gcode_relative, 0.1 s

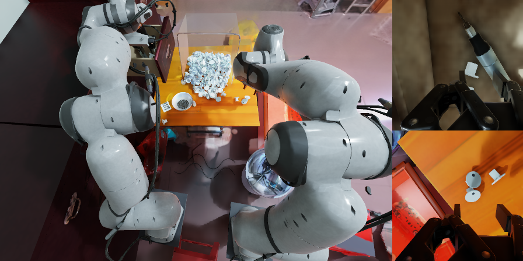R 630 -141 87, 0 0 -100, 49 87 -1, 58. L 717 405 212, 13 1 -99, -7 100 0, 47. Camera 67 0 845, 36 12 -92, 16 -98 -7

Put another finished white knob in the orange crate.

T1 G91 G1 X0.1 Y0.1 Z-7.5 A0.0 B0.0 C0.0 S58.2
T2 G91 G1 X-1.2 Y0.4 Z11.4 A0.2 B-1.0 C0.0 S46.4
